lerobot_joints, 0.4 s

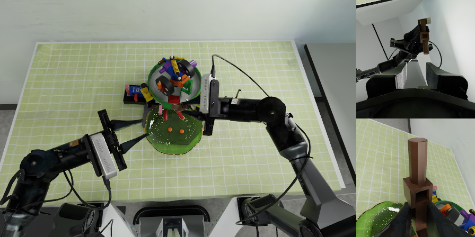R joints 17 73 -68 58 57 -101, 265 -47 341, 30 82 -48, 90 -7 44, 14. L joints -11 50 -48 -84 55 103, 183 67 390, 39 -91 -11, 89 34 31, 28. Camera -3 1 868, 41 -4 -91, -4 -100 3
{"right_j1.pos": 17.3, "right_j2.pos": 72.6, "right_j3.pos": -68.4, "right_j4.pos": 57.6, "right_j5.pos": 56.6, "right_j6.pos": -101.0, "right_grip.pos": 14, "left_j1.pos": -10.7, "left_j2.pos": 50.0, "left_j3.pos": -48.3, "left_j4.pos": -83.8, "left_j5.pos": 55.4, "left_j6.pos": 103.2, "left_grip.pos": 28}

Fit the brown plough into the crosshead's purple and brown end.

{"right_j1.pos": 24.0, "right_j2.pos": 70.6, "right_j3.pos": -64.5, "right_j4.pos": 61.2, "right_j5.pos": 52.6, "right_j6.pos": -101.5, "right_grip.pos": 0, "left_j1.pos": -10.7, "left_j2.pos": 50.0, "left_j3.pos": -48.3, "left_j4.pos": -83.8, "left_j5.pos": 55.4, "left_j6.pos": 103.2, "left_grip.pos": 28}
